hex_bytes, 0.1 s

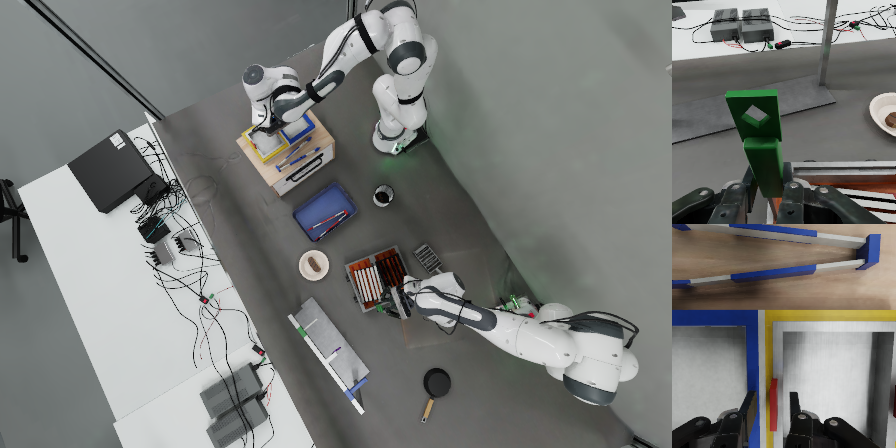R -257 1216 615, -2 100 -2, -78 -3 -62, 29. L 177 1311 -120, -72 63 -30, -38 1 92, 20. Camera 1479, 0 99 17, 100 0 0

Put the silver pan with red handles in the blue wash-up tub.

80E80B7FA800800800B057FE8058078037F7804FFF
